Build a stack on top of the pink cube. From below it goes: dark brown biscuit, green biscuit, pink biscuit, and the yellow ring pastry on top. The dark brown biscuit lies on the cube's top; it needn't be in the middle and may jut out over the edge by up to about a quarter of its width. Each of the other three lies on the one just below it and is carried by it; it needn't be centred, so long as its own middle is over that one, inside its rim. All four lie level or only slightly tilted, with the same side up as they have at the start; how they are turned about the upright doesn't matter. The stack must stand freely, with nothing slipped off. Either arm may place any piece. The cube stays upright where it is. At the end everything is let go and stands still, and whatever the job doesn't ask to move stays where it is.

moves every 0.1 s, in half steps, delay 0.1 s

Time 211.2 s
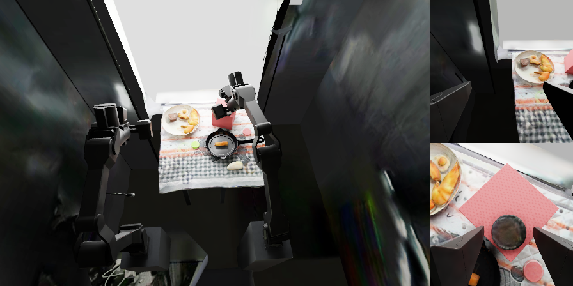C558 R516717431477588541587500549059 L426673379496563577600498507086

R502496493
R503488485
R489484463500494500500
R474480447500488500500
R444492432500466500500
R422504424502446499500
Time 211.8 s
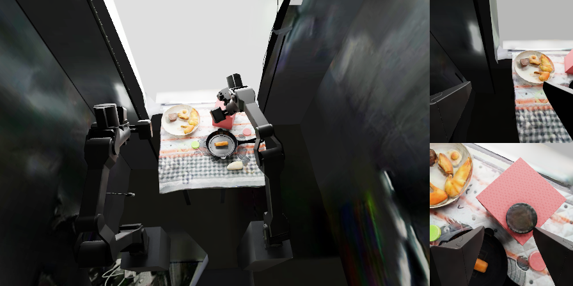C558 R512713421474588539583500556059 L426673379496563577600498507086

R412518427503432500500
R414528433503428500500
R416542439501428502500
R418554440502430499500
R433560451502446499500
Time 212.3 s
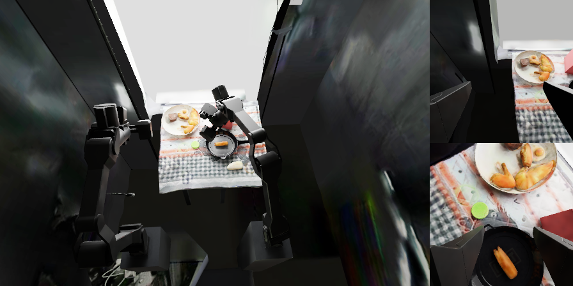C558 R492720405456587520541500591059 L426673379496563577600498507086

R449560461502460499500
R470544478500480500500
R485530487498492501500
R493512495
R499504498
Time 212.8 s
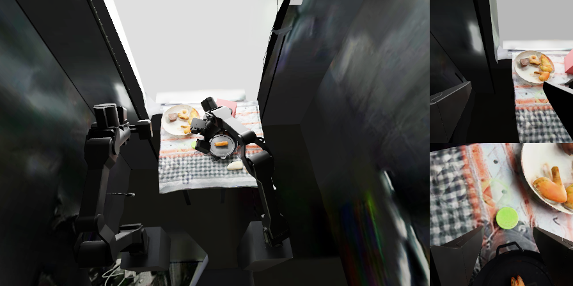C558 R483731398452587508517500599059 L426673379496563577600498507086

hold
hold
R494510502
R492518506
R482532506
R478540507
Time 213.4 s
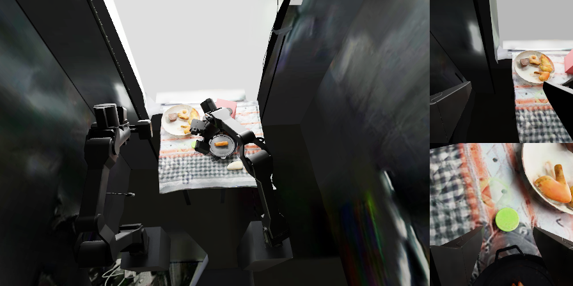C558 R482734398452587508517500599059 L426673379496563577600498507086

R481536505
R485528504
R488518501
R491514502
R496508501500500500472
